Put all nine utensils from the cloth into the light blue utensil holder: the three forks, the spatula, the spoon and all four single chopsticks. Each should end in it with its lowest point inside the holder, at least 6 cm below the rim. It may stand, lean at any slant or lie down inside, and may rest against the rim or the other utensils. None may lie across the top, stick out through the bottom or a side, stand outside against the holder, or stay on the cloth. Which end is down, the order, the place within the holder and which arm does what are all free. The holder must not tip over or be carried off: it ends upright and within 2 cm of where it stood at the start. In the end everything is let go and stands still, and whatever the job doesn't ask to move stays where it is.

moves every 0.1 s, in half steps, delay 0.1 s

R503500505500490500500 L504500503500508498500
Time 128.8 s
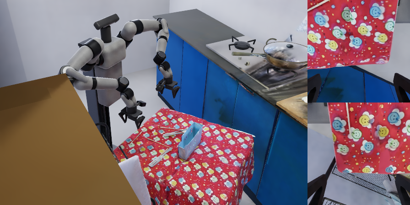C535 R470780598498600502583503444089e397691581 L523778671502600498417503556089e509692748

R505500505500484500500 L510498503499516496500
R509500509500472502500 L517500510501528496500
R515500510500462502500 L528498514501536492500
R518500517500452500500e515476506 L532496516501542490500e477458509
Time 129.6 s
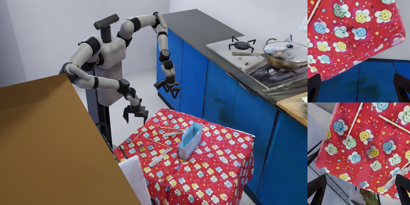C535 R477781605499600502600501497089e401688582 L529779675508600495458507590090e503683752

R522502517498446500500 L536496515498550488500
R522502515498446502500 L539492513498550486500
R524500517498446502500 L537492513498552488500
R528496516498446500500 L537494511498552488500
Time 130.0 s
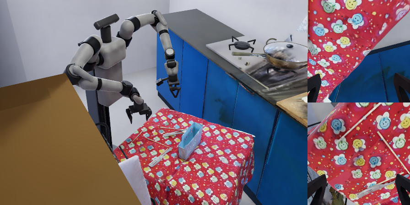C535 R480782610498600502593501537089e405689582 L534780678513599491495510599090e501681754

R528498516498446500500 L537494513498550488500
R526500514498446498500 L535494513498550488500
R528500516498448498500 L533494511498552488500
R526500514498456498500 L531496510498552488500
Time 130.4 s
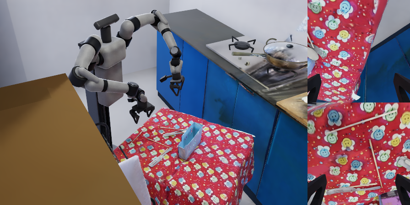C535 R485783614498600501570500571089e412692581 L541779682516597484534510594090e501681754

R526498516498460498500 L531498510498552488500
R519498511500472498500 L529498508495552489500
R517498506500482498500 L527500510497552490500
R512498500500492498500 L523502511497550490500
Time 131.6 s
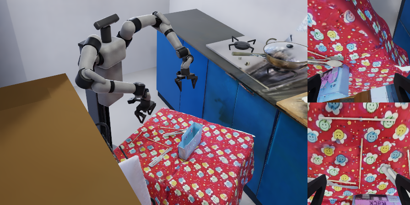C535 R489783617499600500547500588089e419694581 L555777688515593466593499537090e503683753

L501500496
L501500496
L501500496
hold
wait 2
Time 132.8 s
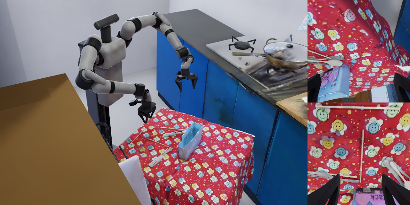C535 R493785614506600495548501588046e419696581 L555778687514593466593499537090e503683753

R521576497487502476483
R527582494486502472500
R518578498491502479500
R510572499494502487500
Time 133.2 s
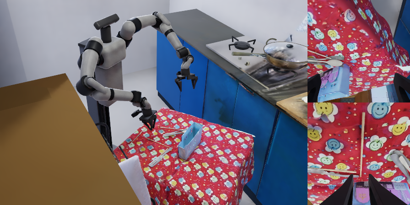C535 R499802612526595484550500587019e420706581 L555778687514593466593499537090e503683753

R506550501497502494500
R497538506
R497520506
R495510503
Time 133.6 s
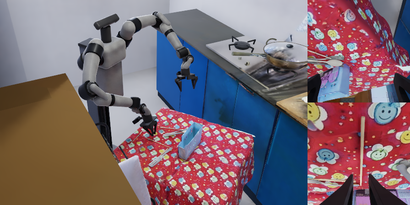C535 R501809611529594483551500586019e421712582 L555778687514593466593499537090e503683753

R495504503
R495504503
R495504503
R495504503
R495502503
hold
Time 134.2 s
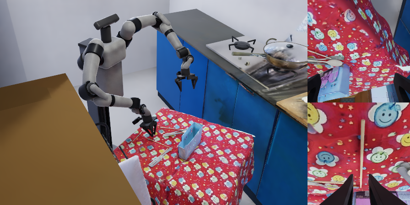C535 R500809612529594483551500586019e421713582 L555778687514593466593499537090e503683753

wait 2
R500520502
R502538502
R499550506
R499546506
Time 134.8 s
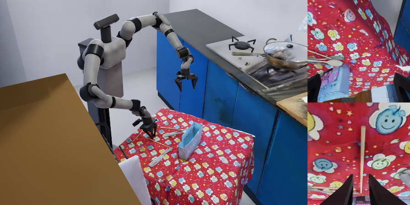C535 R500814612529594482551500586019e422715583 L555778687514593466593499537090e503683753

R501532506
R501520504
R502512502
R502510500
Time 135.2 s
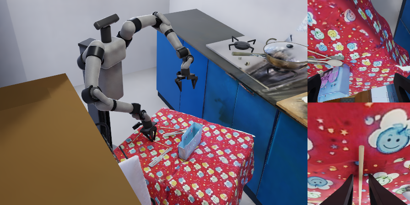C535 R500820612529594483551500586019e424719584 L555778687514593466593499537090e503683753

R502508500498500500481
R502508500498500500481
R495508491498500502494
R494508487
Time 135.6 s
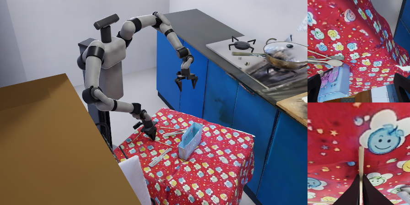C535 R501820614530594484550499587003e424720584 L555778687514593466593499537090e503683753

R494508487
R494508487
R494508487
R494508487
R494506487
R494508487
R494508487
R494508487
R494506487
R494506487
R494508487
R493508489
R494506487
R494508487
R494508487
R494494487
R494482487
R495466491
R497454492
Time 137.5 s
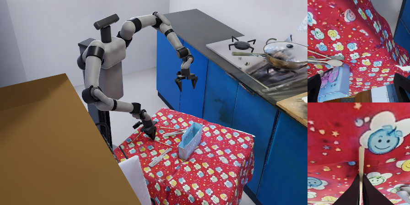C535 R501818615530594485550498587003e424718584 L555778687514593466593499537090e503683753

R497460490
R495472489
R493486489
R493494491
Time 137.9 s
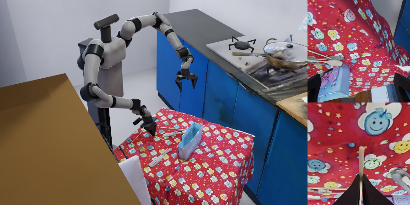C535 R501812614530594484550498587003e423715583 L555778687514593466593499537090e503683753

R493498491
R495498493
R495498493
R495498493
R497498494
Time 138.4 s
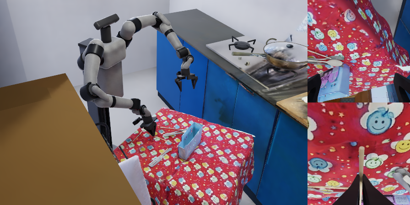C535 R501812614530594484550499587003e422714582 L555778687514593466593499537090e503683753

R499498496
hold
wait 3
R507488509506508501498
R513474520512514504498
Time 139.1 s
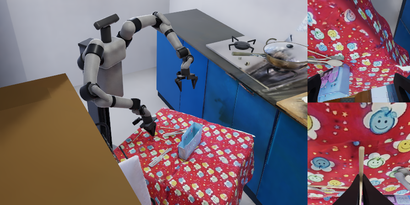C535 R500812614528595484551500586003e422714582 L555778687514593466593499537090e503683753

R530452532522524505498
R543438538527530506498
R555422544532536504498
R558416552535538507498
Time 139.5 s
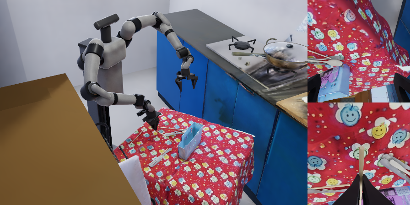C535 R505802619520598495567490574003e424713582 L555778687514593466593499537090e503683753

R562412549537540507498
R565414543537540509498
R564416535537540509498
R566416531537542507498
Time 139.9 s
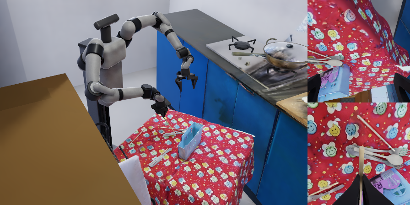C535 R517784628515597516586479546003e429713582 L555778687514593466593499537090e503683753

R569424515535544509498
R569428511537542509498
R576438502537542509498
R583450495537542509498
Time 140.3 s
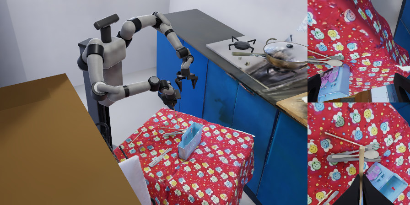C535 R531767630518592536597476511003e435714584 L555778687514593466593499537090e503683753

R586468488539542511498
R589474482539542509498
R590478476537542509498
R586480473537542509498
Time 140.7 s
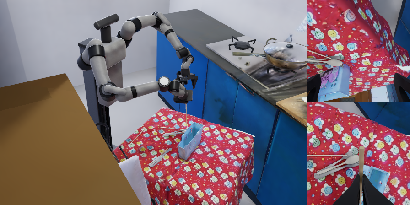C535 R549759624527582551596484475003e445718589 L555778687514593466593499537090e503683753

R572490477531536506498
R559498482525528505498
R542530490520520505498
R529554494512514502498
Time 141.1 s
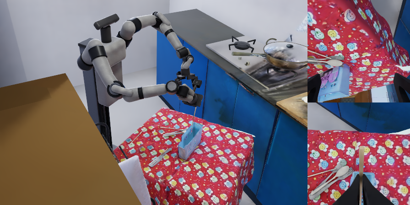C535 R562757618535572560588497452003e454720595 L555778687514593466593499537090e503683753

R516586500506508501498
R508602503
R504602503
R504600503
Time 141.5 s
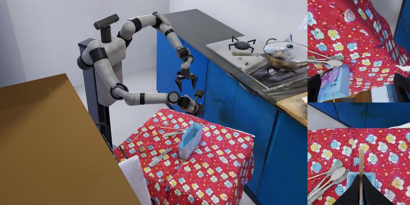C535 R564773617537570561586500449003e457725600 L555778687514593466593499537090e503683753

R505582505
R505566507
R509546507
R507536507
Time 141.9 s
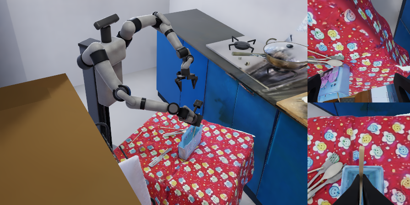C535 R564788617536570561586500449003e459730604 L555778687514593466593499537090e503683753

R507520509500502498514
R505508505500502498512
R506502501500502498509
R504504501
